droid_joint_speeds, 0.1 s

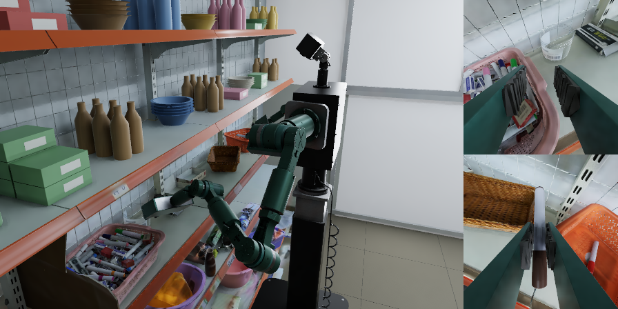R joints 88 -61 -50 -112 -130 -77 148, 458 -591 139, 78 20 -59, 37 -91 18, 15. L joints 96 48 -81 -121 -17 53 -19, 453 484 144, 76 -23 -60, -41 -89 -18, 32. Camera -225 1396 779, 35 -87 -34, -93 -37 0

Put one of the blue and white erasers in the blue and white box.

[-0.01, -0.03, 0.16, 0.06, 0.00, 0.00, -0.04, 1.00, 0.04, 0.03, -0.11, 0.00, 0.02, 0.06, -0.13, 0.60]
